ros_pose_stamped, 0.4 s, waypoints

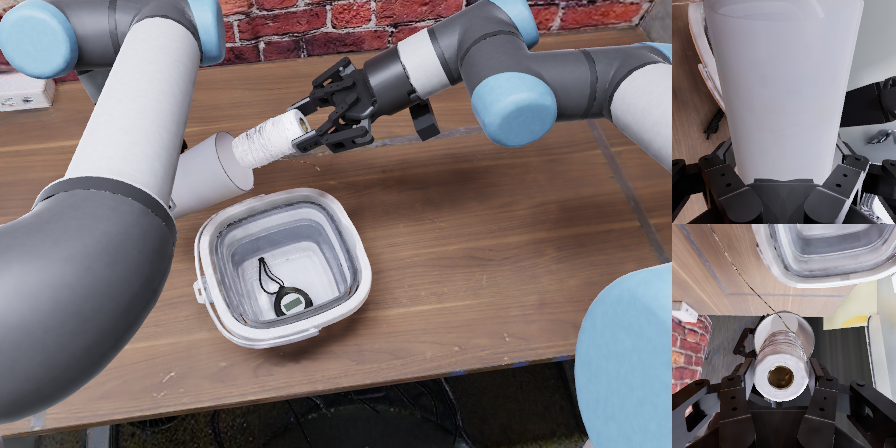R 545 71 311, 0 88 -48, -100 0 0, 47. L 542 257 210, -49 -28 -82, -87 24 44, 77. Camera 22 110 875, 54 -9 -84, -16 -99 0
right_pose: {position: {x: 0.5451, y: 0.0714, z: 0.3105}, orientation: {x: -0.607, y: 0.608, z: 0.361, w: 0.364}}
right_gripper: {position: 0.0467}
left_pose: {position: {x: 0.5418, y: 0.2569, z: 0.2104}, orientation: {x: 0.615, y: -0.730, z: -0.055, w: 0.293}}
left_gripper: {position: 0.0770}

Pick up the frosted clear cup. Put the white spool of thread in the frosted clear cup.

right_pose: {position: {x: 0.5432, y: 0.1178, z: 0.2830}, orientation: {x: -0.606, y: 0.608, z: 0.363, w: 0.363}}
right_gripper: {position: 0.0068}
left_gripper: {position: 0.0368}
